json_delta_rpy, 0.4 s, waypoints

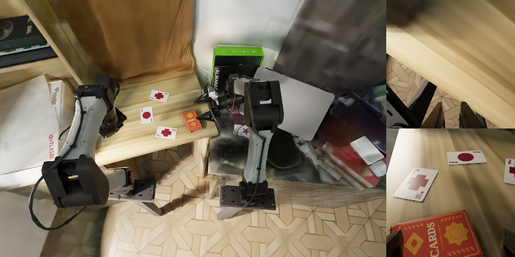R 343 -22 66, -17 92 -36, 99 17 -2, 80. L 180 288 138, 2 18 -98, 82 -57 -9, 15. Camera -153 -23 848, 46 2 -89, 6 -100 1

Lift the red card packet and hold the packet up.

{"right": {"position": {"x": 0.0, "y": 0.0, "z": 0.3}, "grip": 0.82}, "left": {"position": {"x": 25.8, "y": -84.6, "z": -17.5}, "rotation": {"roll": 3.8, "pitch": -5.3, "yaw": -7.7}, "grip": 0.33}}
